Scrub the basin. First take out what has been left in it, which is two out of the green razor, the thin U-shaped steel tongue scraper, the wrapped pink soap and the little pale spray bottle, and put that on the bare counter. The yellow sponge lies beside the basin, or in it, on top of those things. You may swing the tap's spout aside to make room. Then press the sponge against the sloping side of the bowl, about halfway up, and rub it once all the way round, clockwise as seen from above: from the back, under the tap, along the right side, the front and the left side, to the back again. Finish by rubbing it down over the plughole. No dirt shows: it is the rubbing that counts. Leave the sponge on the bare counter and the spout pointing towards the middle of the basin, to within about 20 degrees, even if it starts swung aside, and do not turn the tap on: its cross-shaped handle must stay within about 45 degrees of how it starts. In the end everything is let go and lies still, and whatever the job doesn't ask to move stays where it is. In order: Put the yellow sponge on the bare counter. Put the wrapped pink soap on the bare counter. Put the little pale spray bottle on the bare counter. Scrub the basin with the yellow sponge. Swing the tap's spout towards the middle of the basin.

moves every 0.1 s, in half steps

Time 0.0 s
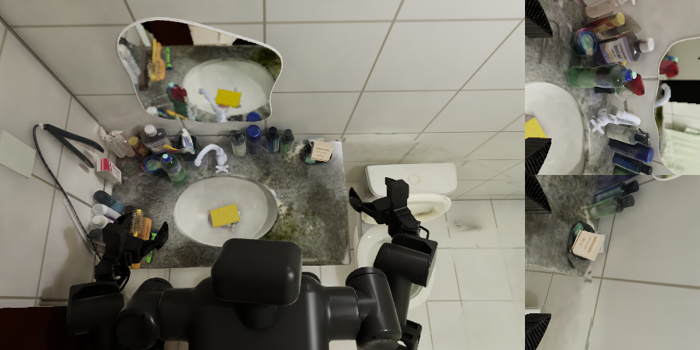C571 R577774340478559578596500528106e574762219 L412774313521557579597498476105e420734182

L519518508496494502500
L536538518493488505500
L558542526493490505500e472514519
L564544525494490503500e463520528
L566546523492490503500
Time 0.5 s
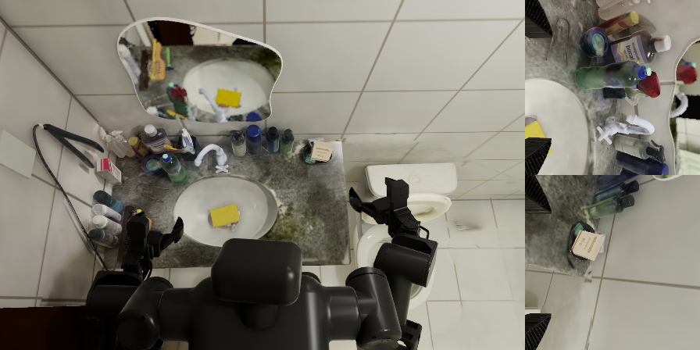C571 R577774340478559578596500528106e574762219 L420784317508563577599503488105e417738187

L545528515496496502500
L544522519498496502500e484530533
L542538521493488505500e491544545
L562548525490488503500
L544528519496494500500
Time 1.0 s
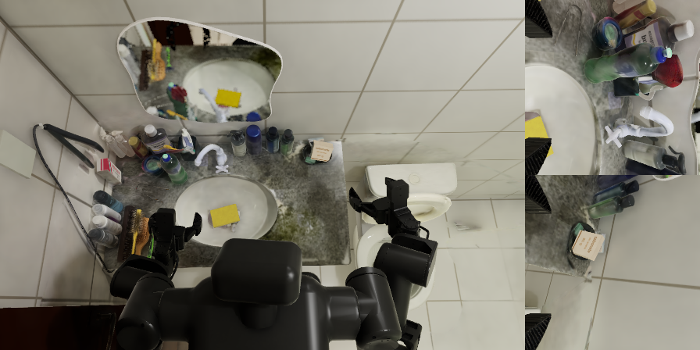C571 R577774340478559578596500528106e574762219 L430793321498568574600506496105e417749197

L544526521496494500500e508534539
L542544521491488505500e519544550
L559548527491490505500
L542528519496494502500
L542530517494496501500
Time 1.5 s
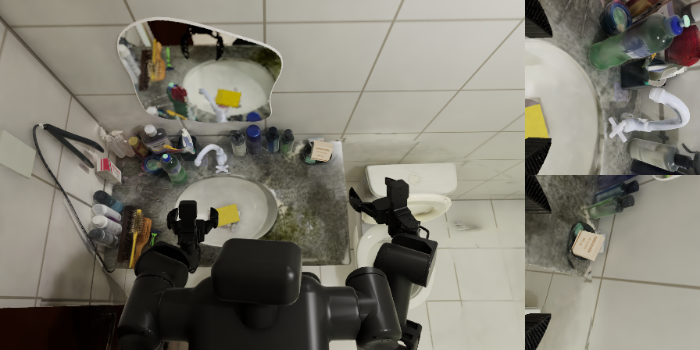C571 R577774340478559578596500528106e574762219 L440802326489571569599510505105e424759208

L540544518491494507500e520532553
L558552524489496505500e523534563
L536532518494500503500
L536534516487508505500
L538548516481516508500
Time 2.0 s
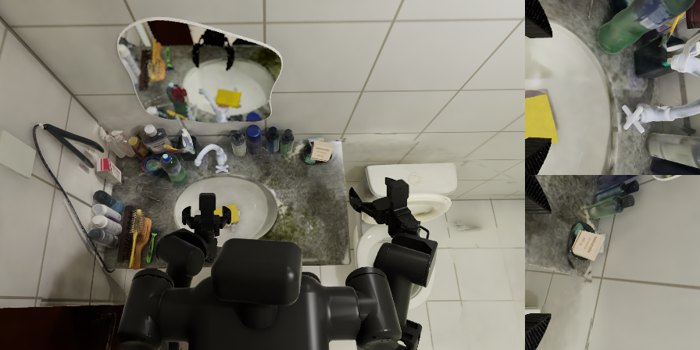C571 R577774340478559578596500528106e574762219 L449813329485578561599517503105e428765220

L538538518485514504500e489518565
L527532515485520504500e469510565
L519538512481528508500
L515534512481530506500
L515528510483532504500
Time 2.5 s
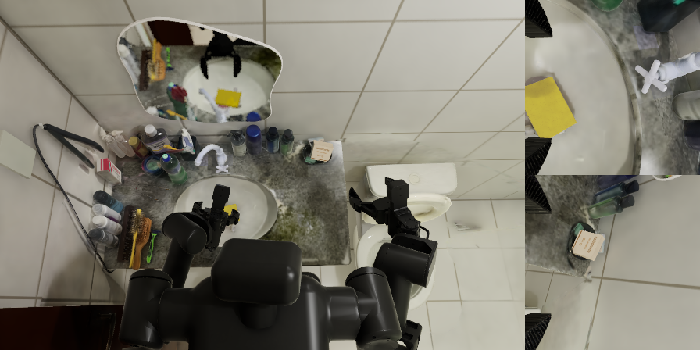C571 R577774340478559578596500528106e574762219 L456823331494586551596519478105e423768237

L505524507483532506495e442488574
L506522505483534506495e435482579
L497520506483534506494
L500516502483534504500
L498514502484534502500
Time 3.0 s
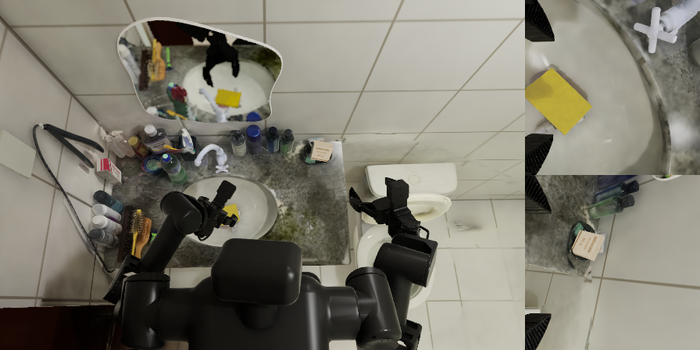C571 R577774340478559578596500528106e574762219 L457828331505593536584516448099e409762255

L494516501485534504500
L494514503485534504500
L494514501485534504500e442432586
L491512505485534504500e449426585
L488514501485536504500
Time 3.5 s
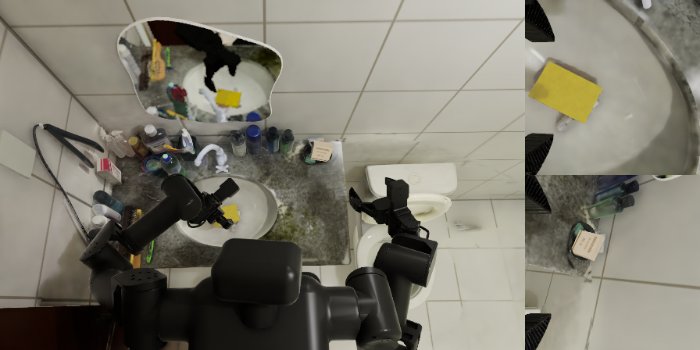C571 R577774340478559578596500528106e574762219 L458832330513597519564506423099e396748274

L490512503485534504495
L490514499485534504495
L492512503487532505495
L490512501489528505500
L492510503492522503500
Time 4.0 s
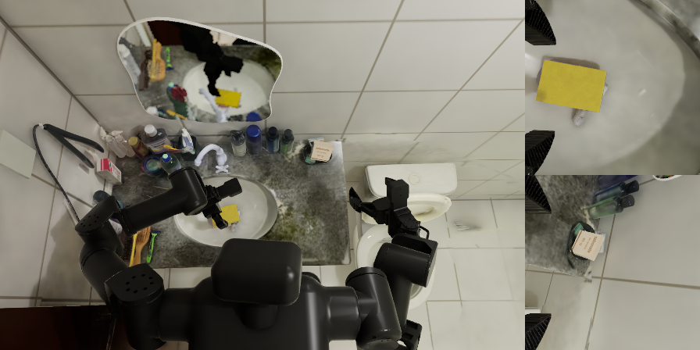C571 R577774340478559578596500528106e574762219 L457835329515599503540497408094e394736287

L492510501492520503500e504466537
L494510501490522503500
L494508501490522503500
L494504503496512504500
L494502503
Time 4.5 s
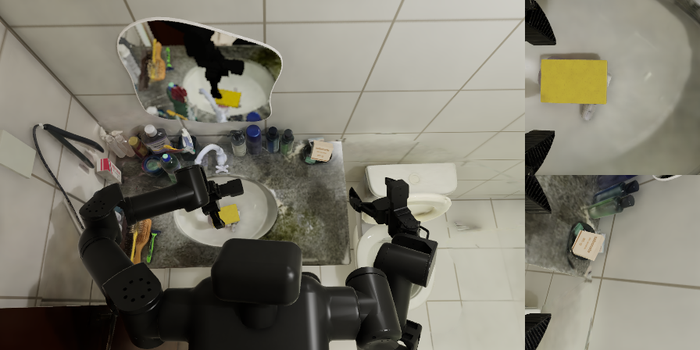C571 R577774340478559578596500528106e574762219 L456837328513599494526491404094e396731294

hold
hold
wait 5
L506526503502502496500
L511552507503502492500
L510568497501500494500
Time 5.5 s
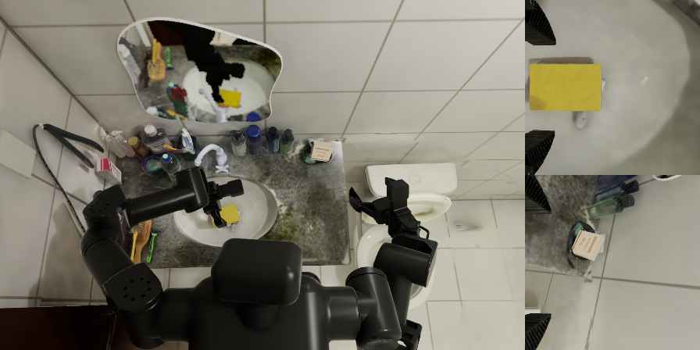C571 R577774340478559578596500528106e574762219 L458843331516599496525492403094e397733293

L508566497500500496500
L509556495
L505550494
L505536494
L503528492
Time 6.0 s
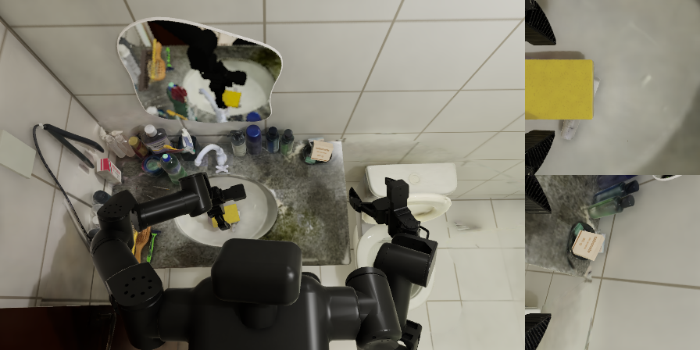C571 R577774340478559578596500528106e574762219 L460855331517598496524492403094e402738292

L501514494500500500460
L499506494500500500460
L498502498500500500460
L500502498500500500475
L500502496500500500486
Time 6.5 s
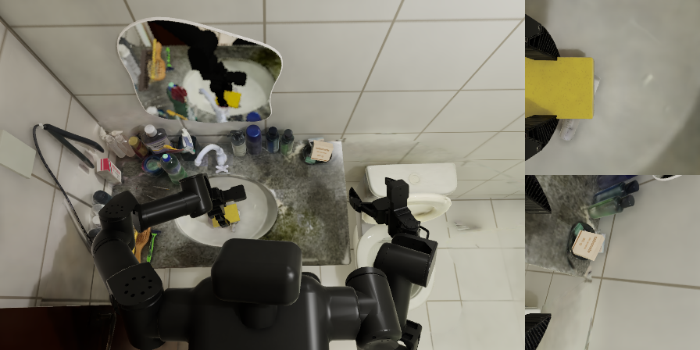C571 R577774340478559578596500528106e574762219 L460856331517598497524492403060e403739292

L500502496500500500485
L500502496500500500485
hold
hold
L498476500
L496452500
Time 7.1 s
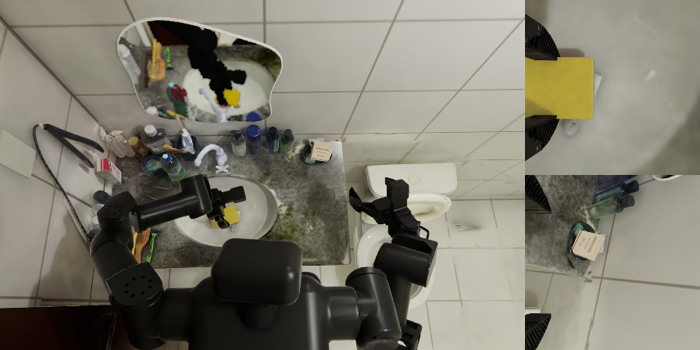C571 R577774340478559578596500528106e574762219 L459854329517598496524492403060e401738292

L497424510
L497410514e464470494
L501442512e479486494
L505478509
hold
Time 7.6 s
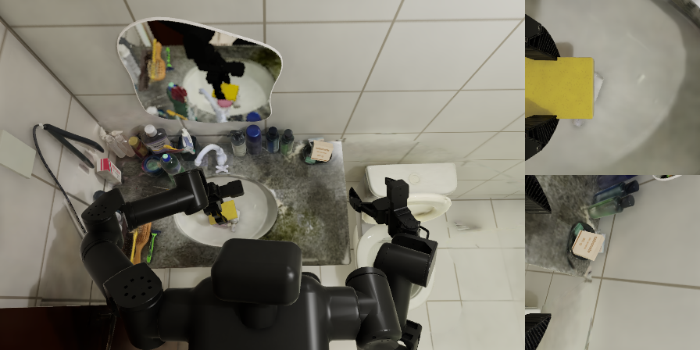C571 R577774340478559578596500528106e574762219 L458841330517598496524492403060e396734291

hold
hold
L517472488500506498490
L537444476502512498490
L560422468502520496490
L568414465505522494490
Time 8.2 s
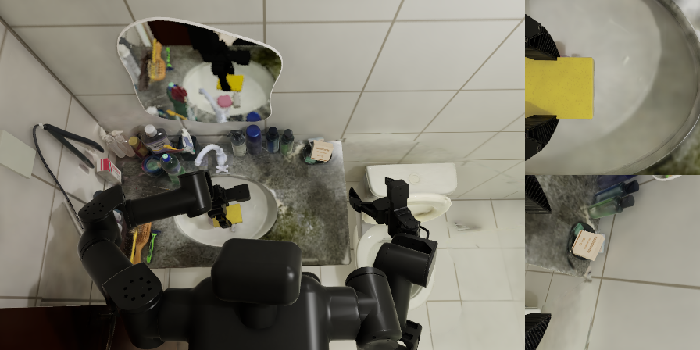C571 R577774340478559578596500528106e574762219 L466830324518598495515492401060e396732293

L582422463505524494490
L593432460504526496490
L588454467504524496490
L575472474504518496490
L567482477502516498490
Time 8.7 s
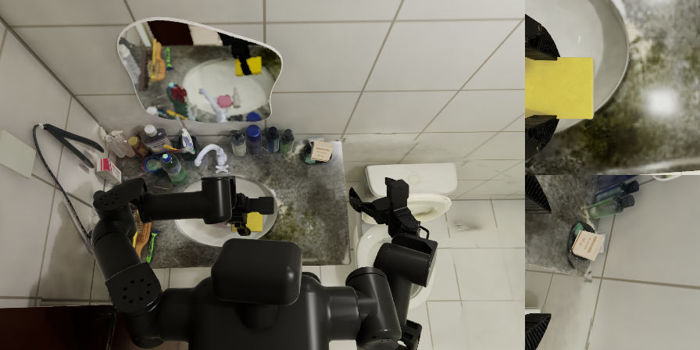C571 R577774340478559578596500528106e574762219 L486818315520598495496495400060e405732300

L548488481500512498490
L546494485502512498490
L556498482502512498490
L571498479502516498490
L546500487502510500490e542492521
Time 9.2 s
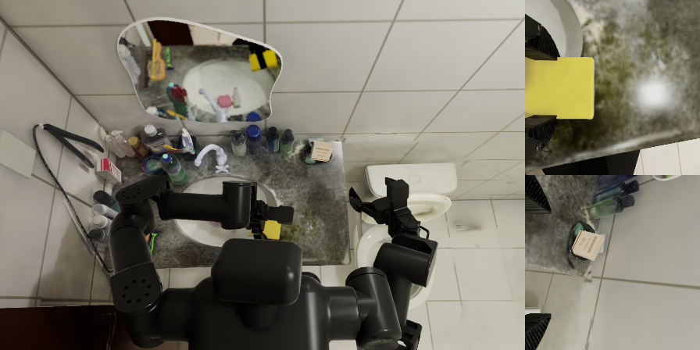C571 R577774340478559578596500528106e574762219 L500817310521598493485496401060e417734304

L546502487502510500490
L558500488504512498490
L571500479502516496490
L546500487502510498490
L545506491502510500490
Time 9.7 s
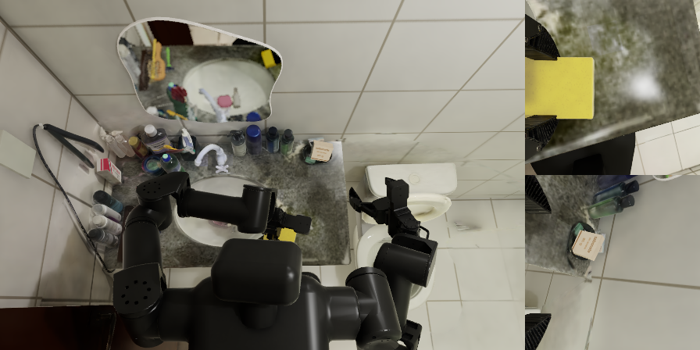C571 R577774340478559578596500528106e574762219 L513817305522597493475498403060e429733308

L558512486502512500490e559488514
L558512482502514498490e559488512
L529530495504508500490
L510548501
L502546500
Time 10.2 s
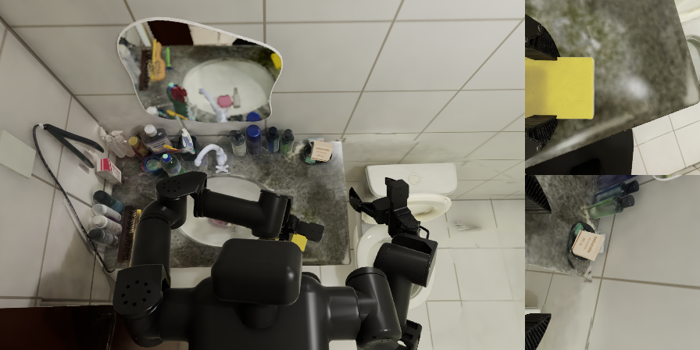C571 R577774340478559578596500528106e574762219 L523823303522597493468500405060e438733309

L500534498
L500518500500500500520
L500508500500500500520
L500502500500500500517
L500502502500500500507
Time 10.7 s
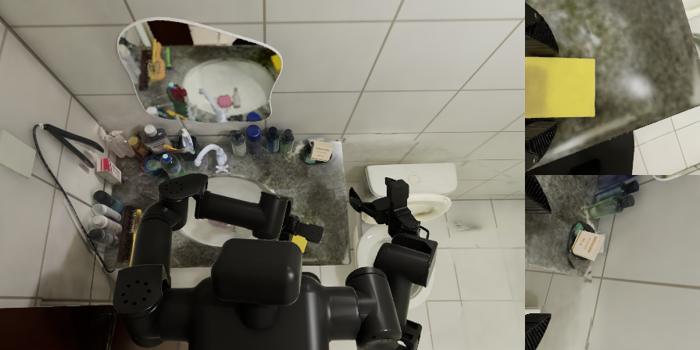C571 R577774340478559578596500528106e574762219 L523826303522597492468500405079e439735308

hold
hold
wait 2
L498480502
L496460502
L496436504
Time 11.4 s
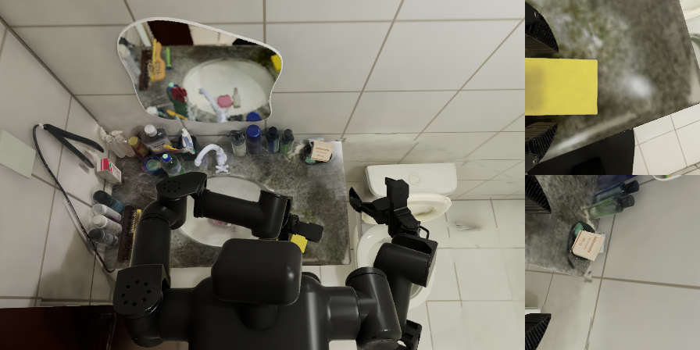C571 R577774340478559578596500528106e574762219 L522822303521597492468499405079e438733309

L495426506
L499452506
L504480504
hold
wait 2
L473500507500498502500
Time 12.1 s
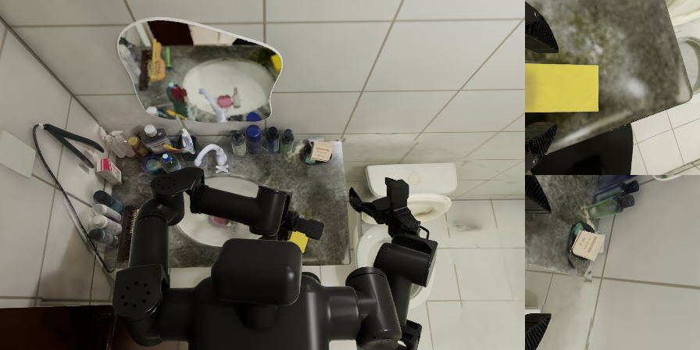C571 R577774340478559578596500528106e574762219 L521814303522597493468500405079e437730310

L448502518500494504500
L433504527501492506508
L431504525501492506508
L431504525501492506507
L431504525501492506508
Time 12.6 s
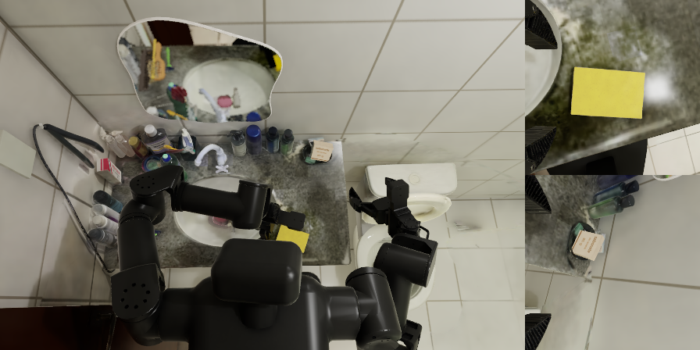C571 R577774340478559578596500528106e574762219 L504815310517598495475499403087e424727310

L431504525502492504506e449468503
L431504525502492504500e450464501
L453500521502496504500
L456502517500496504505
L444504520500494504505
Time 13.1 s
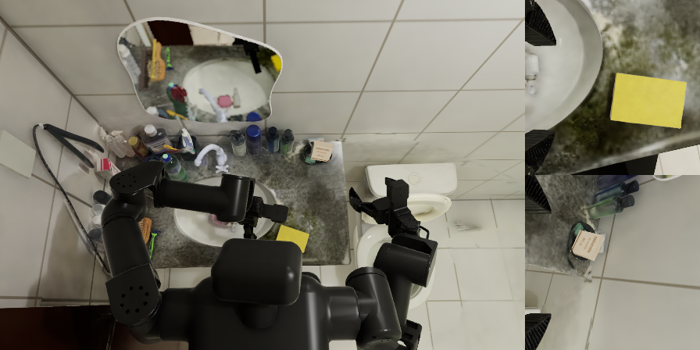C571 R577774340478559578596500528106e574762219 L490816315514599496480498402094e414721309

L429504528503492506500
L458502516502496504500
L460508514502496504505
L445514522502492504500
L429518527501490506500
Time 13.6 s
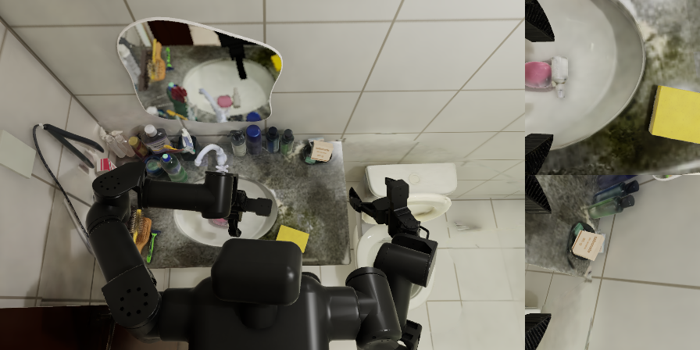C571 R577774340478559578596500528106e574762219 L476818320510599498486499401100e405718307

L456510517502494504500e480480496
L460522516500494504500e488490497
L451534521501494506500
L435546523501490508500
L463530508500494504500
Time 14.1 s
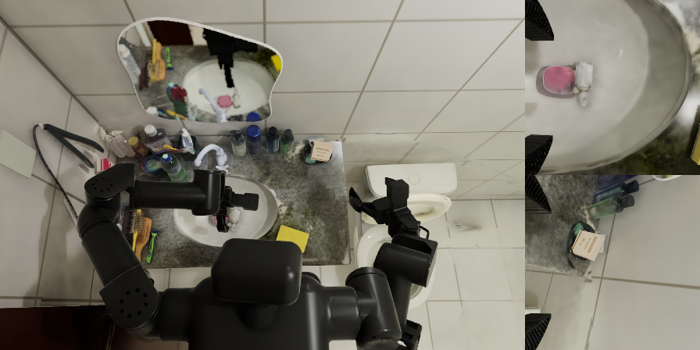C571 R577774340478559578596500528106e574762219 L464825325506600499492499400101e401717305

L469538507500494504500
L471552511500494504500
L461562508499492506500
L475542503500494504500
L484536502500496504500
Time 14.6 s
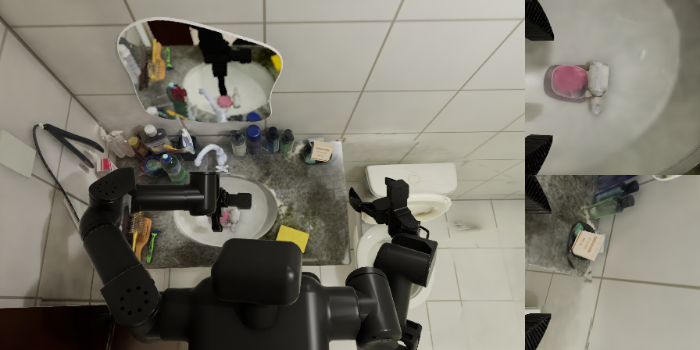C571 R577774340478559578596500528106e574762219 L458835327503600499498499400101e401721303

L487536505
L486536502500498502500
L486530500500496502500e503524490
L492524501e503522492
L494520497500498502500
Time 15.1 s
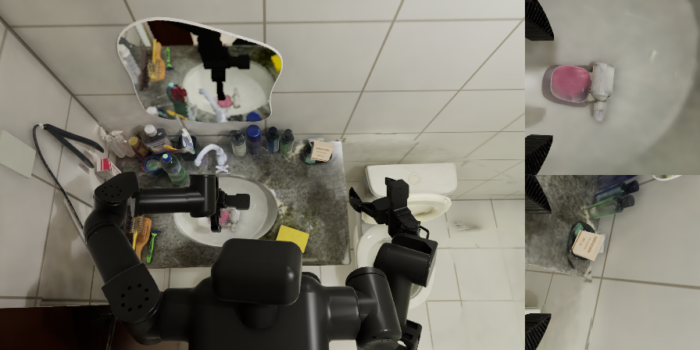C571 R577774340478559578596500528106e574762219 L455842328501600499500499400101e402725302

L494516501
L496514502
L494514501
L496512500500498502500
L496512500
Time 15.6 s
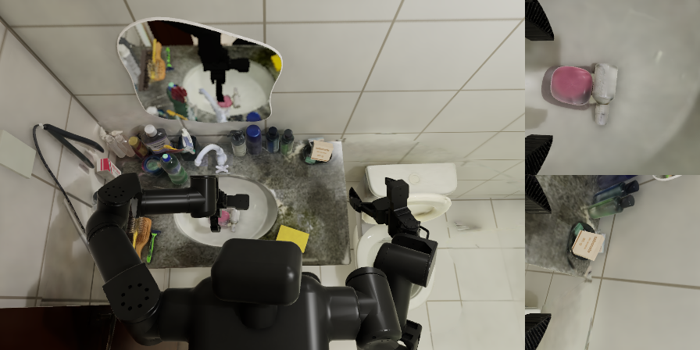C571 R577774340478559578596500528106e574762219 L454845329500600500500500400101e403726302

L498510498
L498506500
hold
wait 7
L502526502500512500493
L504552504502524500493
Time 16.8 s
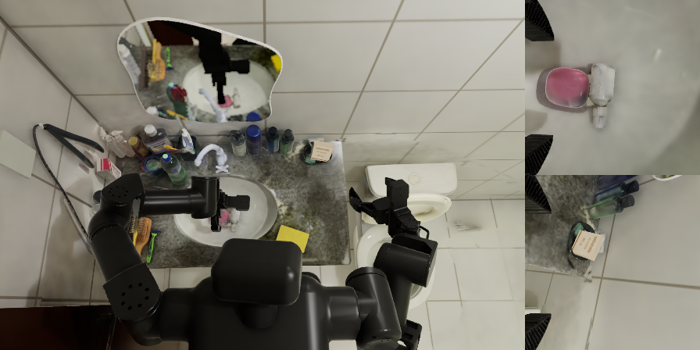C571 R577774340478559578596500528106e574762219 L455849330501600501495501400099e405728302

L500562500500524502486
L498560498498518502489
L496552500500510502492
L494544497
L498532498
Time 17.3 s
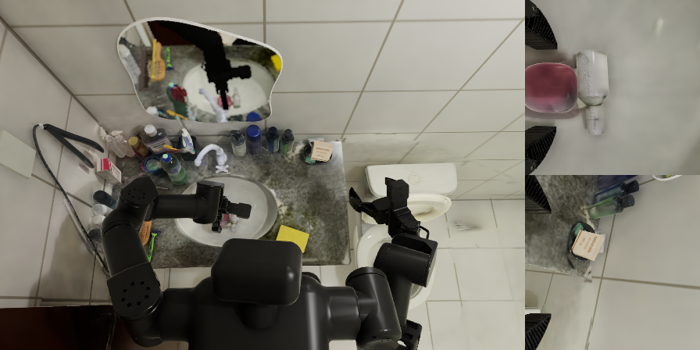C571 R577774340478559578596500528106e574762219 L455862330500600500483500401086e411733302

L498522500
L498512500500500500460
L498504500500500500460
L500500500500500500463
L500500500500500500481
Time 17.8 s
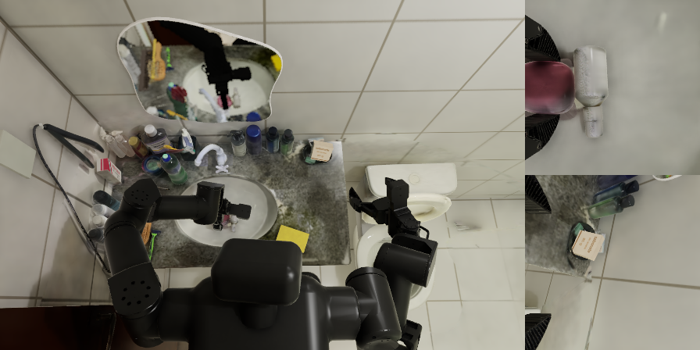C571 R577774340478559578596500528106e574762219 L455864330500600500483500401059e412734302

L500500500500500500484
L500500500500500500484
L500500500500500500484
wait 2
L500476500
L500452500
L504426504e462464502
L504412504e458460499
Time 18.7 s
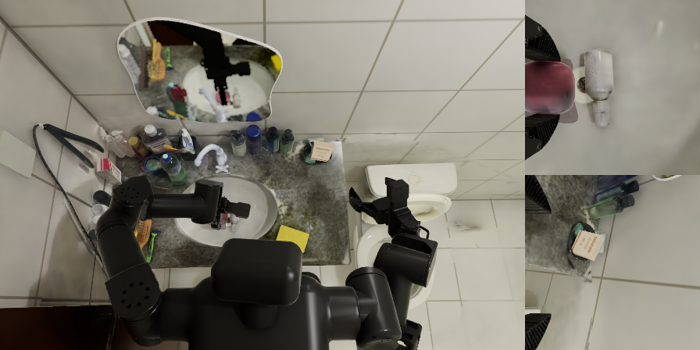C571 R577774340478559578596500528106e574762219 L454854329499600500484500401059e407730302

L507442507
L507476509
L502496502
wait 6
L513468507500504496490
L525438513501506494490
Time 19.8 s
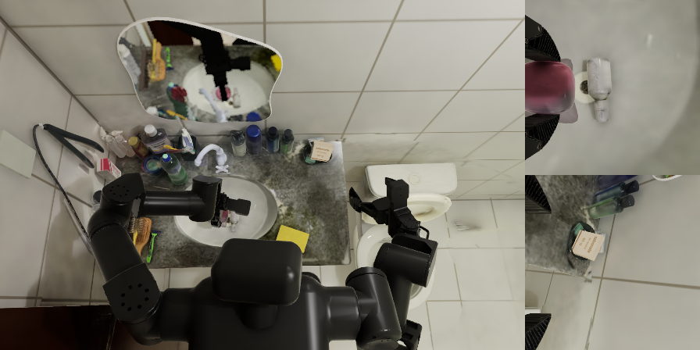C571 R577774340478559578596500528106e574762219 L456845330501600500482500402059e404725303

L536412524501510492490
L542400523501512492490
L551398532503512490490
L561404535501514490490
L562430537501514490490e511478513
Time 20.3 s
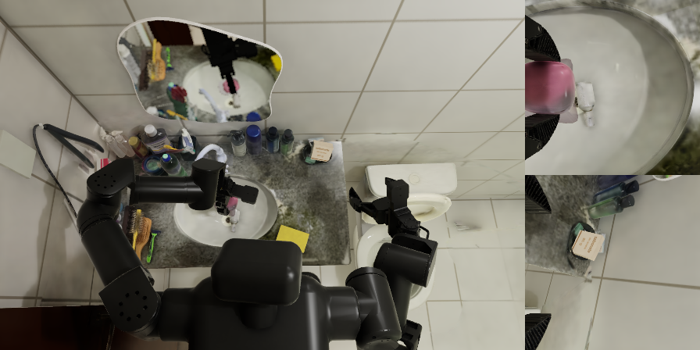C571 R577774340478559578596500528106e574762219 L468822336508600499471502404059e402713307

L562452537503512490490e519494512
L559468531501510492490
L536482520501506494490
L539488528501506494490
L551494532499508494490
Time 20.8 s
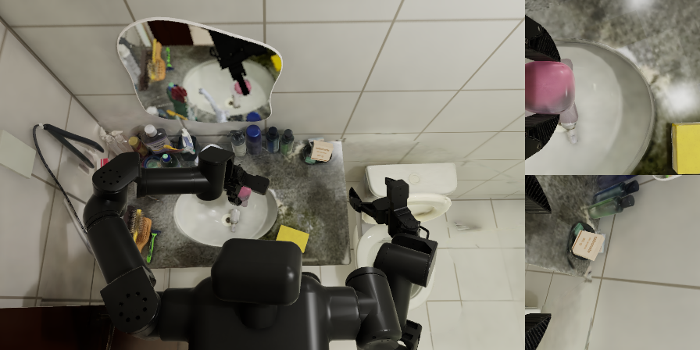C571 R577774340478559578596500528106e574762219 L480816343515599498464504407059e407712310

L568490538501510492490
L540496524502504496490
L540500524500504496490
L553504530499508494490
L566502537501510492490
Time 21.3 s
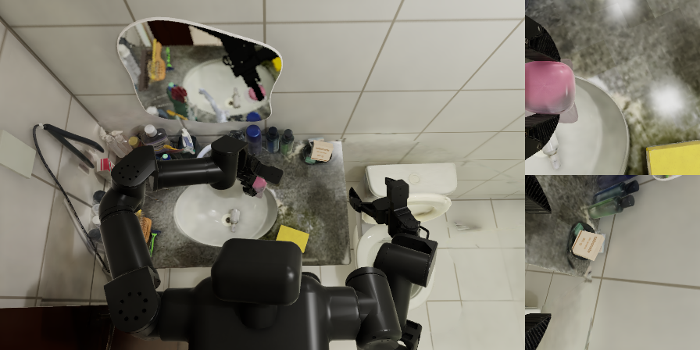C571 R577774340478559578596500528106e574762219 L494815351520598498458506410059e417713313

L540504522500506496490
L540504520500504496490e532522501
L553504528501508494490e544526503
L569502532499510492490
L542502523498504496490
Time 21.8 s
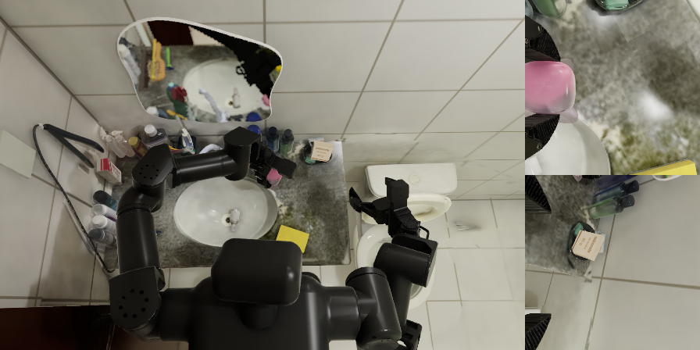C571 R577774340478559578596500528106e574762219 L507815357524597496452509413059e428717315

L540510524500504496490
L551520528501508494490
L550518523499506494490
L521532512
L505548507e526542485
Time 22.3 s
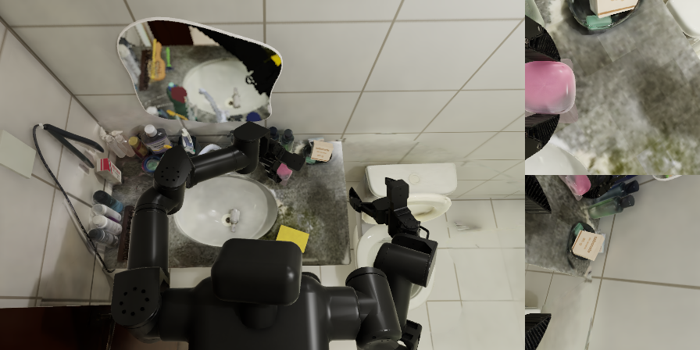C571 R577774340478559578596500528106e574762219 L516819363527596496449511415059e439721314

L500546498e518540484
L503536492
L502516498500500500518
L502508498500500500518
L502504498500500500515
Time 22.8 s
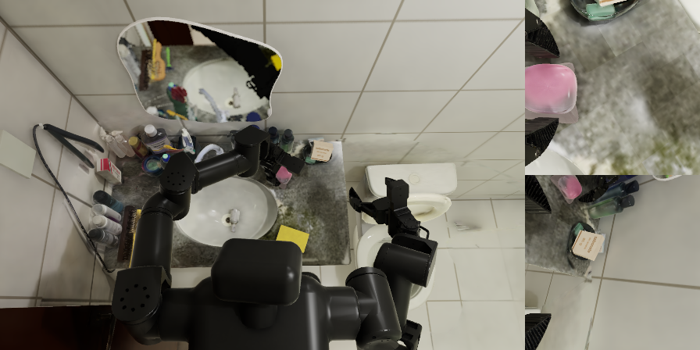C571 R577774340478559578596500528106e574762219 L516825363527596495449510415072e442726312

L500504498500500500507
hold
hold
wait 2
L498482500
L494460501
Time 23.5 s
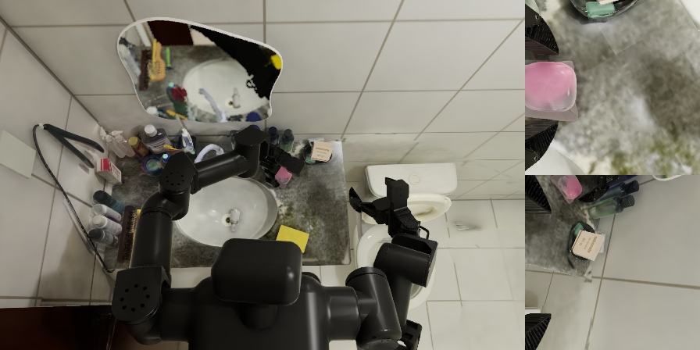C571 R577774340478559578596500528106e574762219 L515823362527596495449510415076e440725313

L493436505
L493424505
L500448504e475488503
L502478504e490502499
L504498496
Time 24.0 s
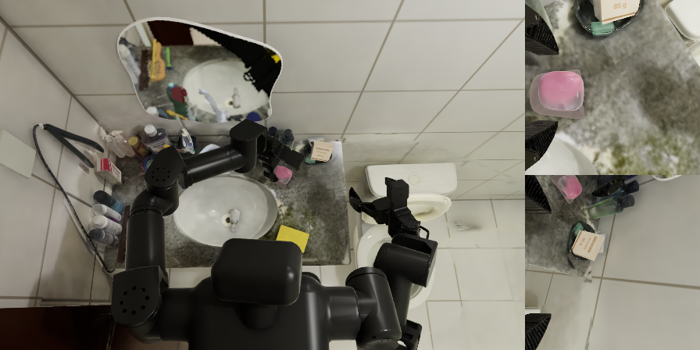C571 R577774340478559578596500528106e574762219 L514813363527596496449511415076e435721314

hold
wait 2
L482502484501486490500
L463504470502472482500
L452512461498468482494
L460508457498468482494
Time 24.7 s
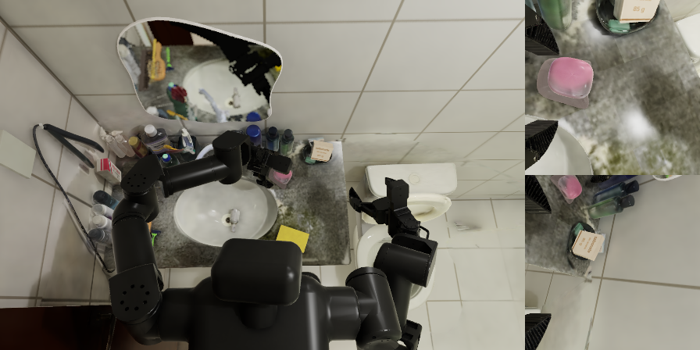C571 R577774340478559578596500528106e574762219 L507814358538593503468516407074e419725309

L460510461498466484492
L462514462498466486495
L464514462497466488495
L464516462497464490500
L465516466497464490495e460546441
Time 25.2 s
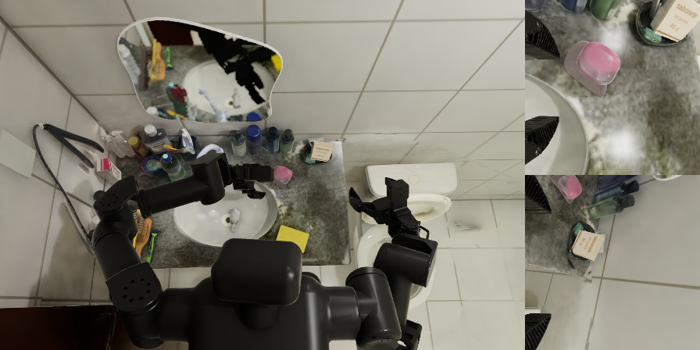C571 R577774340478559578596500528106e574762219 L496817351545588516501517402066e404733297

L467518466495464491500e468548438
L467520466493462493500
L469520469493462493500
L471522471494462495500
L471524471492462495500
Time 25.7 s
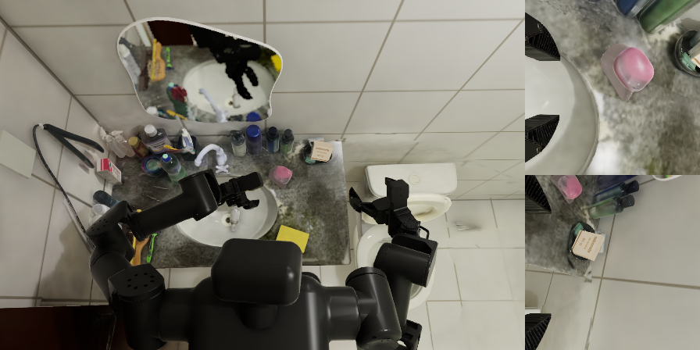C571 R577774340478559578596500528106e574762219 L488822344542587527535512407063e399744283

L473524471492462495500
L471524475492462499500
L477524473490464499495
L478524476490464499495
L476526477490462499495
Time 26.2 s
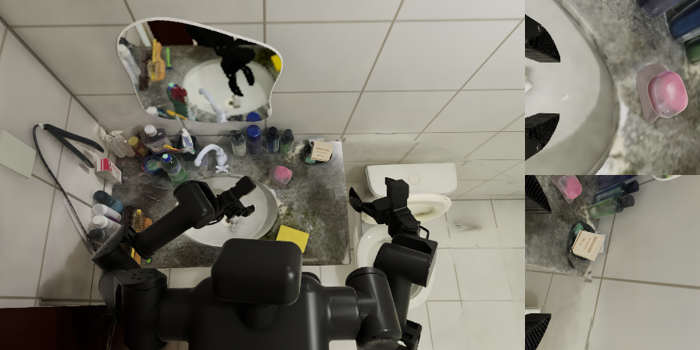C571 R577774340478559578596500528106e574762219 L481828338532589534564506424059e403755270

L478528476490462499500
L474530477488460501500
L477530475486462502500
L478530478486462502500
L480532478488462503500
